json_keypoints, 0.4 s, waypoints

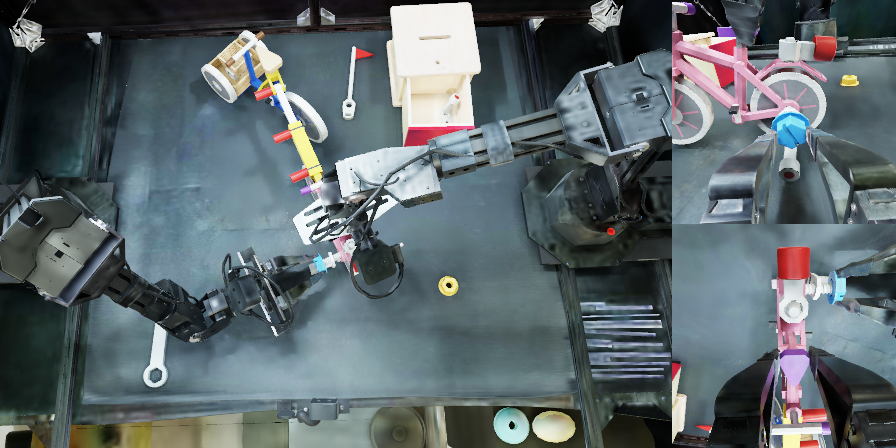R -37 -37 124, 6 4 -100, -40 92 1, 23. L -88 11 43, 40 -92 -1, -91 -40 -7, 24. Camera -290 -27 914, 30 0 -95, -3 -100 -1
{"right": {"points": [-44.3, -42.0, 243.8, -28.4, -56.8, 123.9, -45.4, -17.3, 124.4]}, "left": {"points": [-136.1, 120.5, 44.1, -107.9, 1.8, 41.3, -68.1, 19.2, 44.5]}}

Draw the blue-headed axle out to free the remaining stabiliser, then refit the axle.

{"right": {"points": [-44.4, -41.6, 243.9, -33.0, -45.9, 124.1, -41.0, -27.5, 124.3]}, "left": {"points": [-138.4, 136.3, 44.2, -101.4, 21.7, 41.8, -83.0, 29.4, 43.1]}}
